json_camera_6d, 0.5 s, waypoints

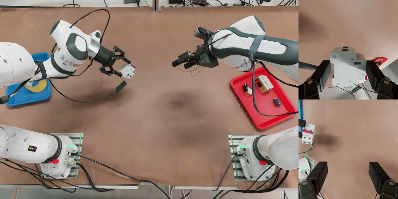R 149 -166 869, -61 23 75, 77 -1 63, 72. L -129 -162 926, 61 29 73, 59 -79 -18, 67. Camera 1033, -2 -31 -95
{"right": {"position": [0.149, -0.166, 0.869], "rotation": [-0.151, -0.973, 0.175, 0.775, -0.006, 0.632], "gripper": 0.072}, "left": {"position": [-0.129, -0.162, 0.926], "rotation": [-0.530, -0.538, 0.656, 0.586, -0.791, -0.176], "gripper": 0.067}}

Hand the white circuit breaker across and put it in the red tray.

{"right": {"position": [0.051, -0.181, 0.852], "rotation": [0.019, -0.949, 0.314, 0.718, 0.232, 0.657], "gripper": 0.072}, "left": {"position": [-0.016, -0.194, 0.909], "rotation": [-0.383, -0.660, 0.646, 0.583, -0.716, -0.385], "gripper": 0.026}}
